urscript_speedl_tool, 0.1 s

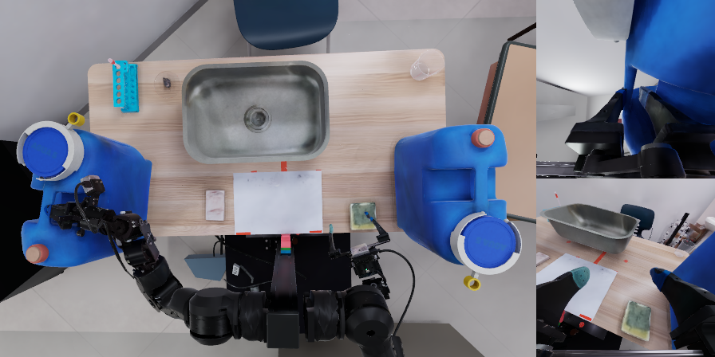R 180 1007 -141, -31 25 91, 93 -13 35, 94. L -550 822 -93, -98 10 19, 9 99 -7, 17. Camera 1214, -4 100 -3, 100 4 0

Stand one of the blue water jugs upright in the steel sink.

speedl(in_tool([0.000, 0.000, 0.000, 0.00, 0.00, 0.00]), a=5) # right
rq_move(0) # right
speedl(in_tool([0.147, -0.158, -0.027, -0.02, 0.17, -0.16]), a=5) # left
rq_move(255) # left
